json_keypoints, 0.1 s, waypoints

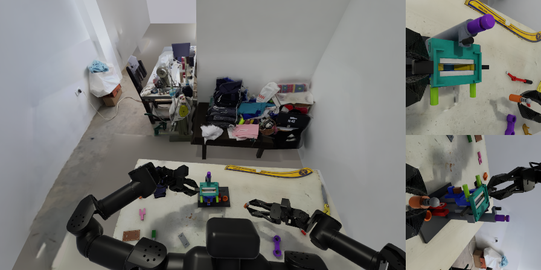R 327 -145 150, 34 86 -39, 93 -37 -1, 19. L 393 128 151, 7 -70 -71, -100 -9 -1, 20. Camera -62 75 1182, 63 3 -77, 7 -100 1
{"right": {"points": [286.1, -248.0, 197.1, 308.7, -138.0, 150.4, 345.2, -152.7, 150.0]}, "left": {"points": [385.0, 212.4, 235.9, 373.4, 126.5, 150.6, 413.2, 130.1, 150.8]}}

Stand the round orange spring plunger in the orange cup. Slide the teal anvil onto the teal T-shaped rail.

{"right": {"points": [295.1, -240.6, 189.0, 328.0, -134.9, 141.7, 346.5, -142.6, 141.6]}, "left": {"points": [385.4, 212.8, 235.4, 366.9, 126.0, 150.4, 419.7, 130.6, 150.7]}}
